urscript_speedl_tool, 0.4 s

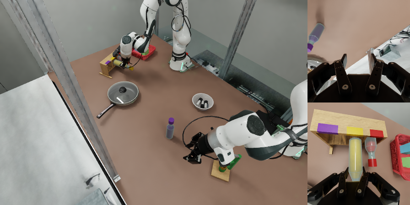R -255 1009 1290, -18 93 33, 51 -20 84, 51. L 152 781 365, -49 86 14, -29 -1 -96, 59. Camera 1100, 0 76 65, 100 0 0

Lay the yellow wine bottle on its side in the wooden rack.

speedl(in_tool([0.002, -0.001, 0.000, 0.00, 0.00, 0.00]), a=5) # right
rq_move(225) # right
speedl(in_tool([0.000, 0.000, 0.000, 0.00, 0.00, 0.00]), a=5) # left
rq_move(89) # left
